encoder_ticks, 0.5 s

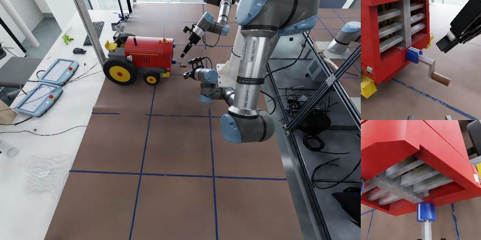R joints 15 -66 105 -47 69 89, 403 -32 158, 58 47 -67, -4 -80 -59, 27. L joints -17 -101 -99 -167 -82 -20, 358 126 135, 41 -71 -58, -87 -50 0, 43. Camera 375 1114 1009, 2 -56 -83, -100 -3 0
2214,1293,3239,1511,2832,3057,27,1852,900,922,144,1115,1820,43

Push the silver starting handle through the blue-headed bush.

2210,1342,3162,1540,2739,3065,26,1852,900,922,144,1115,1820,43
